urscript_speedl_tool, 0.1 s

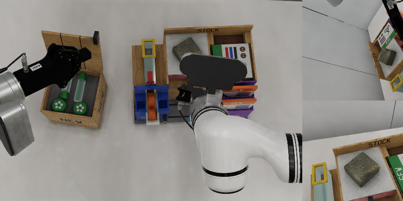R 94 763 248, 1 83 55, 99 7 -12, 23. L -121 676 286, 76 34 56, -7 90 -44, 0. Camera 905, 0 96 28, 100 0 0

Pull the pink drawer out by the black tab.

speedl(in_tool([-0.002, 0.000, -0.006, 0.01, -0.01, -0.10]), a=5) # right
rq_move(156) # right
speedl(in_tool([0.010, -0.012, -0.023, 0.00, 0.00, 0.00]), a=5) # left
rq_move(255) # left
